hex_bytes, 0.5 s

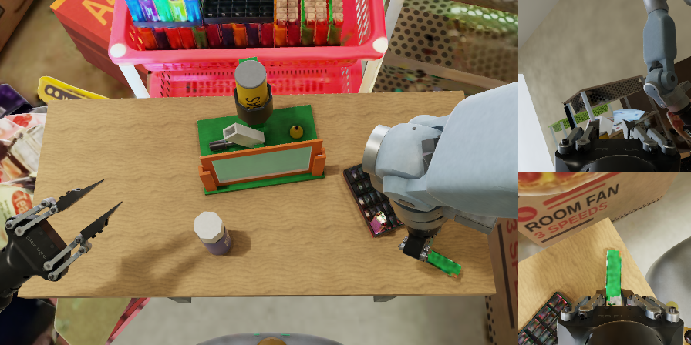R 230 798 149, 24 96 -16, -49 -2 -87, 21. L -207 556 173, 81 -22 54, 58 38 -72, 33. Camera 1364, -4 94 34, 100 4 0

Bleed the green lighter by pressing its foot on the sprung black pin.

5EC61C5CE7533EA6A1FFF800800800800800800ACF
